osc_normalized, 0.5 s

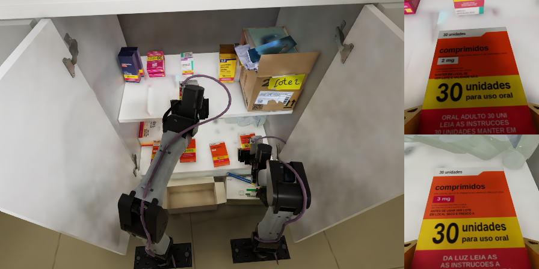R 413 -219 49, 85 1 -52, 1 -100 0, 78. L 457 46 338, 86 -1 -51, -1 -100 -1, 77. Camera -97 34 938, 57 -3 -82, -7 -100 -1

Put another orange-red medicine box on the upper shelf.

[0.002, 0.004, 0.001, -0.002, 0.004, 0.005, -0.56, 0.001, 0.000, 0.003, -0.005, -0.004, 0.004, -0.88]
